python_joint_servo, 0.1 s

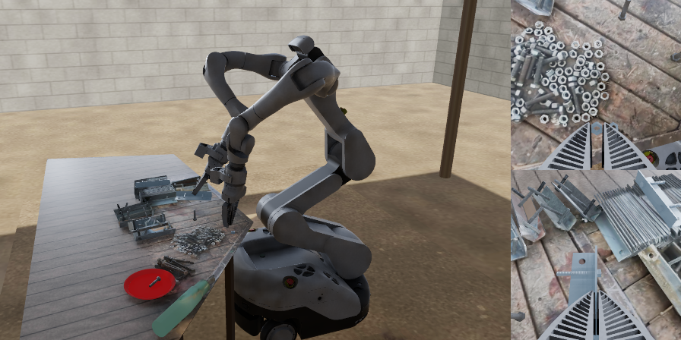R joints 53 -7 -137 -126 167 59 -60, 468 -56 73, 51 -19 -84, -34 -94 0, 3. L joints -74 58 154 -119 -93 41 0, 410 245 57, 10 -16 -98, -76 -65 3, 14. Base. Camera 842 1792 854, -31 -89 -34, -94 33 0
right.servo_j([0.920, -0.117, -2.382, -2.200, 2.920, 1.022, -1.040])
right.gripper.move(0.003)
left.servo_j([-1.286, 1.010, 2.690, -2.072, -1.616, 0.714, 0.006])
left.gripper.move(0.014)
base.move(0.000, 0.000, 0.000)

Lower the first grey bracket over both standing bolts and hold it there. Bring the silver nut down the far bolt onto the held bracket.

right.servo_j([0.933, -0.122, -2.376, -2.211, 2.923, 1.020, -1.046])
right.gripper.move(0.000)
left.servo_j([-1.309, 1.032, 2.718, -2.089, -1.521, 0.688, -0.054])
left.gripper.move(0.000)
